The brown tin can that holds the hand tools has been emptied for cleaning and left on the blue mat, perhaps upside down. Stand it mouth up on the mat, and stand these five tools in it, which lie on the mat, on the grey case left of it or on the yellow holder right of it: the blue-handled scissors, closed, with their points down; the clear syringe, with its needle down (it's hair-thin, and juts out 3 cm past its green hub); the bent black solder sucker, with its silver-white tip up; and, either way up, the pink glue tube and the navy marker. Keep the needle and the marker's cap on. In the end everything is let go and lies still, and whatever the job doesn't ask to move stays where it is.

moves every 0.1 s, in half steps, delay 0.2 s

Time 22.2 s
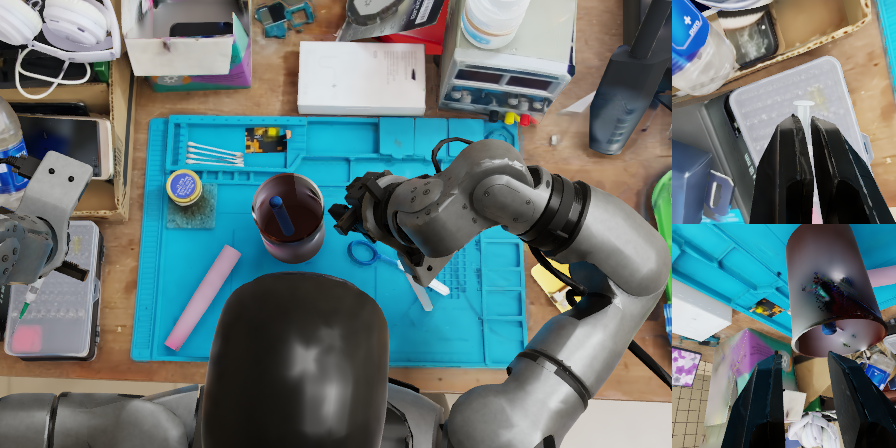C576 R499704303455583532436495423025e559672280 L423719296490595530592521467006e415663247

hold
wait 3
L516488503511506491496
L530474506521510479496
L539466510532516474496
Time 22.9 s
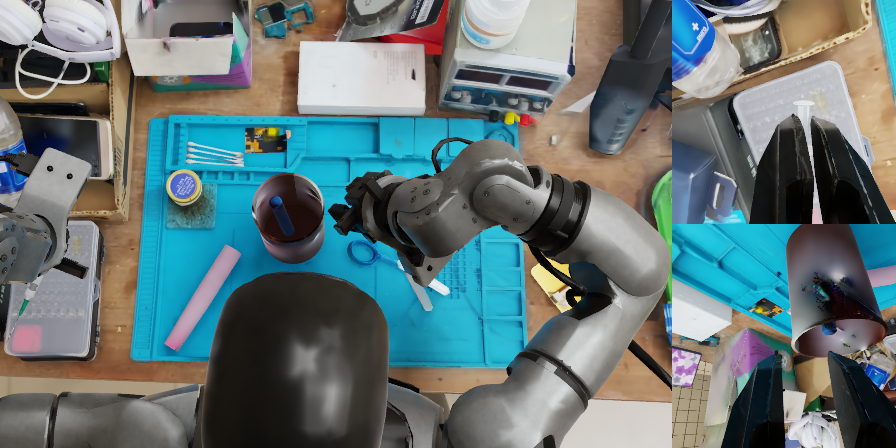C576 R499704303455583532436495423025e559672280 L423718297490595531592521467006e415663247

L541464512533518476496
L543464513533518476496
L545464513531518476496
L543464511531518476496
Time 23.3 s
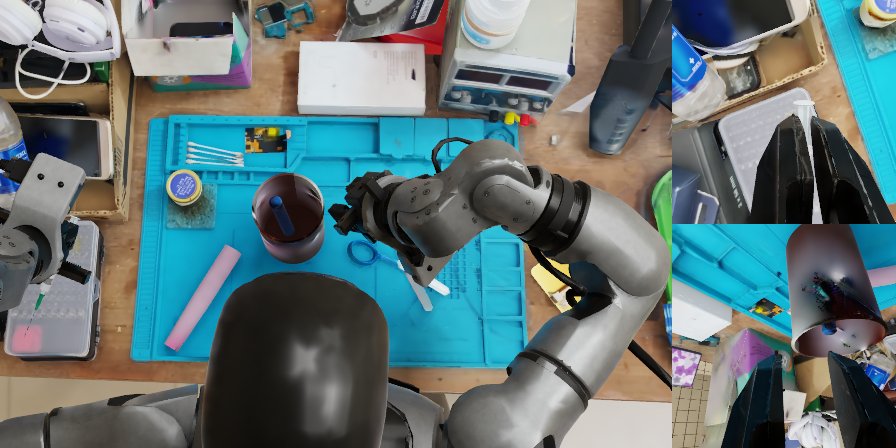C576 R499704303455583532436495423025e559672280 L429712298508587548593511465006e415665237

L546466507529520476496
L544468505529520476496
L544470503529520476496
L544472503529518476496
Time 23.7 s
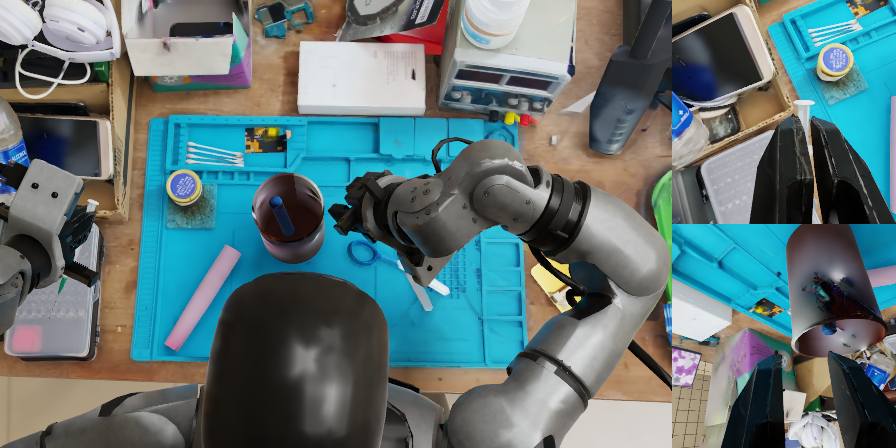C576 R499704303455583532436495423025e559672280 L436704300526573564591504458006e416670229

L544474501529518476496
L546474499529520476496
L546476497530520474496
L546476495530520474496
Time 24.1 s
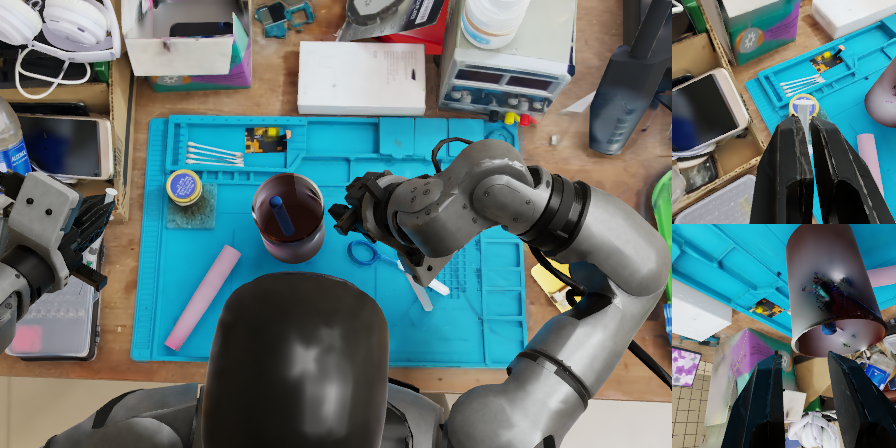C576 R499704303455583532436495423025e559672280 L443698301542553574587499451006e417676223

L546478493528520474496
L549478491527520476496
L549478491529520476496
L551478489529520476496
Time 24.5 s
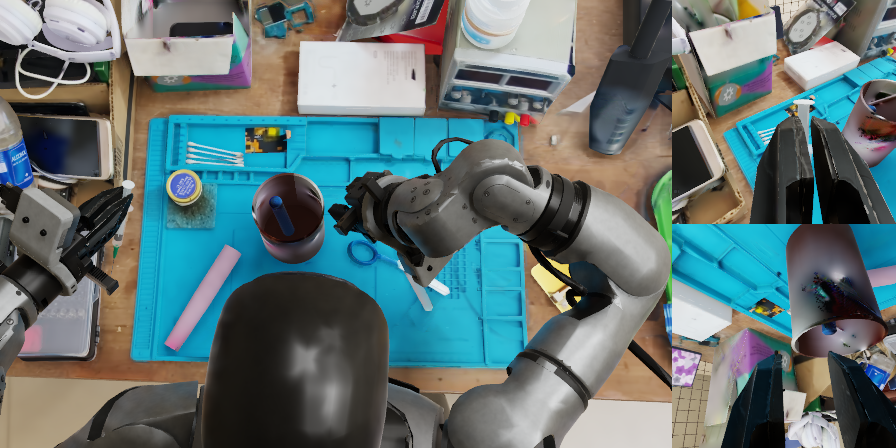C576 R499704303455583532436495423025e559672280 L448692301554531578583496444006e420684220

L553478487529520476496
L555478485527522476496
L555478483530522474496
L557478481530522474496
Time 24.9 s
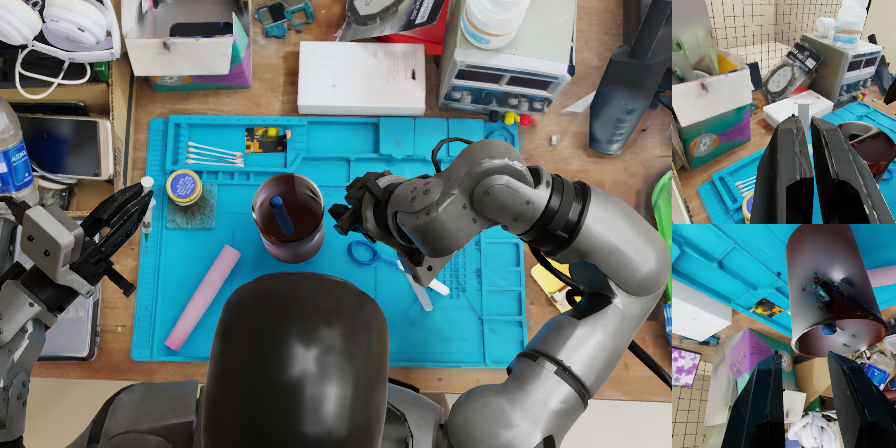C576 R499704303455583532436495423025e559672280 L455686301565503576576495435006e424694220

L561476479530522474496e525542509
L567476480527522476496e523538513
L563478480525520477496
L553484481519516481496
